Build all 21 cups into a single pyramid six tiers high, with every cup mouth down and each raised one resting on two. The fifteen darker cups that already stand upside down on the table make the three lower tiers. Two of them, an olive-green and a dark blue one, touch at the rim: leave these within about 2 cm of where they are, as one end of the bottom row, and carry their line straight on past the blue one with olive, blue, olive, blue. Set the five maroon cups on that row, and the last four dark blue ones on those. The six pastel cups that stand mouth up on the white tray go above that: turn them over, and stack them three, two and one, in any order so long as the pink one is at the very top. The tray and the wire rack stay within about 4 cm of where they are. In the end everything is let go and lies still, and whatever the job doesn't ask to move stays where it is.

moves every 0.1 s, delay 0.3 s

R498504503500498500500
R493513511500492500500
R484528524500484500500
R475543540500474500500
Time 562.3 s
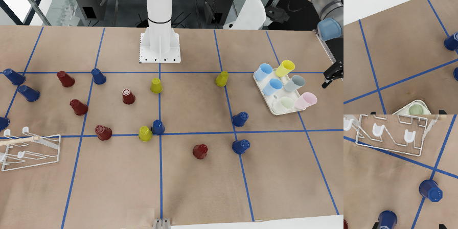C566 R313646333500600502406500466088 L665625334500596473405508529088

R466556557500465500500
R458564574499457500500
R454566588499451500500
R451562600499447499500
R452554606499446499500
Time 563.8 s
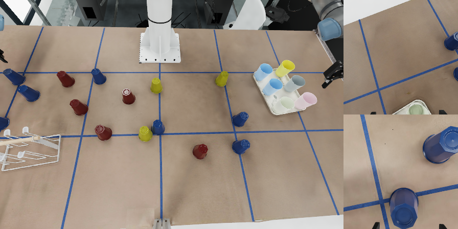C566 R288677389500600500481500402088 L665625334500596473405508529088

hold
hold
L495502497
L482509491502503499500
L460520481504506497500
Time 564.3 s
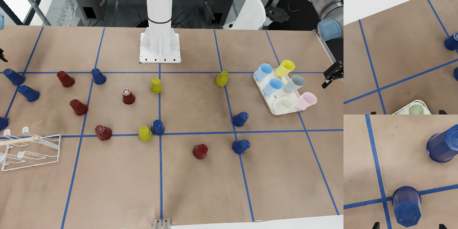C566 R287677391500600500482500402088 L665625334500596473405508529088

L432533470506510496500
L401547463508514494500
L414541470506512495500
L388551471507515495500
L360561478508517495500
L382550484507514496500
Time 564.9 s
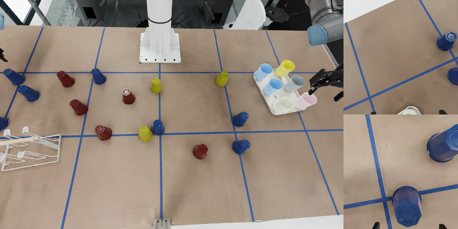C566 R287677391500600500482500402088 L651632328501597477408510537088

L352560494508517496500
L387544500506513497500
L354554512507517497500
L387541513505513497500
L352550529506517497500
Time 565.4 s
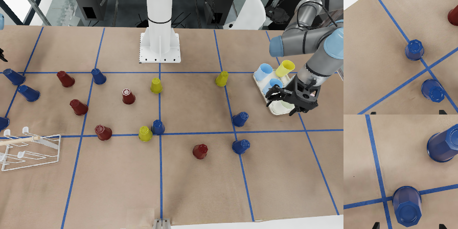C566 R287677391500600500482500402088 L614647322503599484415511552088

L385537526504513498500
L351543546506516499500
L385532539504512499500
L355536560505515500500
L389526549504512500500
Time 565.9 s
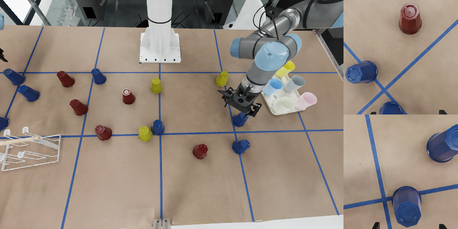C566 R287677391500600500482500402088 L575661328504599489425510565088

L364527570505515500500
L397519556504511500500
L378518575505513501500
L409512559504510501500
L396510574504511502500
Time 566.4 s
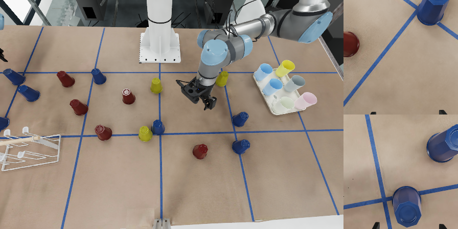C566 R287677390500600500482500402088 L534672346503600494436507577088

L395506580504512502500
L417504565503509502500
L424501563503508502500
L443499549502506501500
L460499535502504501500
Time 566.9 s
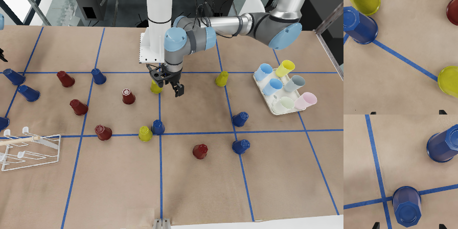C566 R287677390500600500482500402088 L506675365501600498444503583088

L475499522
L486499512
L493500506
L497500503
hold
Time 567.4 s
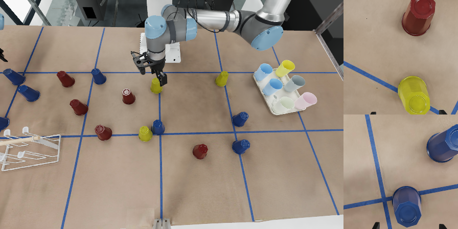C566 R287677390500600500482500402088 L490675379500600500450500586088

hold
hold
hold
hold
R502503499500500500490 L500505501499500500490
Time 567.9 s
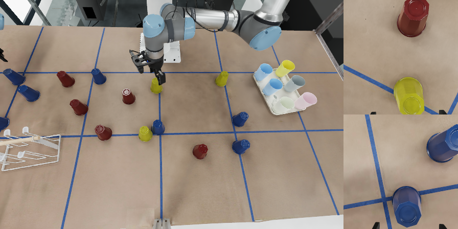C566 R287677390500600500482500402088 L489675380500600501450499587088

R504505499500500500490 L499511503499501500490
R506508499500500500490 L497516505499501500490
R507509498 L497519507
R506513498500500500495 L497521506
R504517499 L498523504
R502517499 L499521503
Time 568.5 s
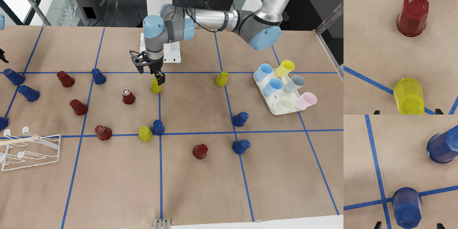C566 R288678390500600500482500402080 L488677381500600500450500587079

R501516499 L500519501
R501515499 L501516501
R501514499 L501515501
R500513500500501500490 L501514501501500500490
R500513500500501500490 L500513501501500500490
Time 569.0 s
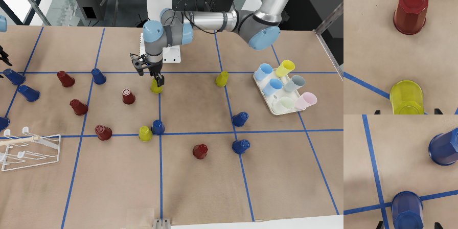C566 R289683390500600500482500402078 L488683382500600500451500587078

R500512500500500500488 L500513500500500500488
R500512500 L500513501
R500510499500500500492 L500511501
R500508499 L501509500
R500505499500500500460 L501505500500500500460
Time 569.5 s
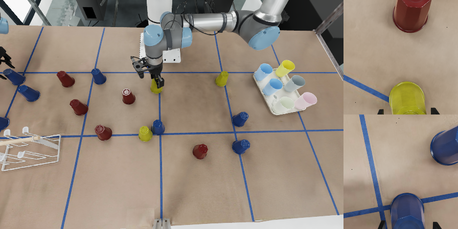C566 R289687390500600500482500402070 L488687382500600500451500587069

R500502499500500500460 L501503500500500500460
R500500500500500500460 L501501501500500500460
R500499500500500500460 L501500501
R500499500500500500460 L501500501500500500460
R500499500500500500460 L500499501500500500460
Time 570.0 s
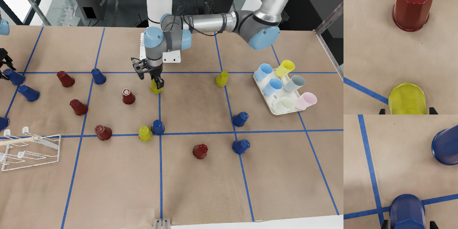C566 R289689390500600500482500402062 L488689382500600500451500587060

R502487499500500500460 L501487500500500500460
R504475499500500500460 L501475499
R521463496 L503462494
R537454494 L505453488
R553450491 L506448483
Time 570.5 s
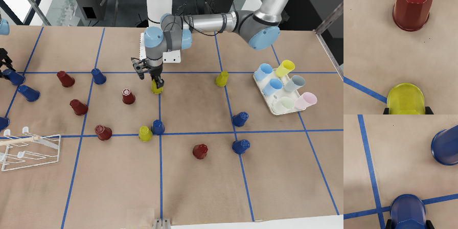C566 R290687390500600500482500402055 L488688382500600500451500587055

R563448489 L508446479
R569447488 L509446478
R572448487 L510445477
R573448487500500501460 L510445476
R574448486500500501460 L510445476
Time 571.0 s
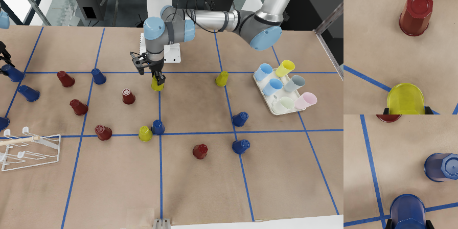C566 R301675387500600500482500402051 L490676379500600500450500587055

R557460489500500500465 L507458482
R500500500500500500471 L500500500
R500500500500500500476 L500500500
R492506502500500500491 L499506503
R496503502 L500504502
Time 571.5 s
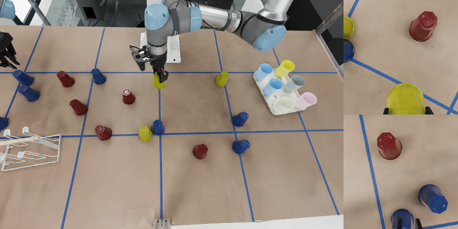C566 R321660383500600500482500402016 L492661372500600500450500587055

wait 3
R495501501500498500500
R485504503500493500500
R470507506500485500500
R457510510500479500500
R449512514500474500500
